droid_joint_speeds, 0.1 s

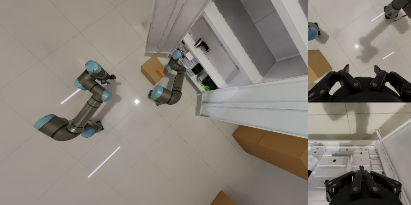R joints 43 -93 115 -159 -108 17, 441 -873 342, 25 -70 -67, 94 33 0, 0. L joints 29 -74 61 -78 -90 -47, 405 7 398, 0 0 -100, 24 97 0, 88. Camera 100 -156 1301, -8 -17 -98, -38 -90 19

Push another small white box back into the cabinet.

[0.07, 0.02, 0.20, -0.30, -0.12, 0.03, 1.00, 0.00, 0.00, 0.00, 0.00, 0.00, 0.00, 0.00]
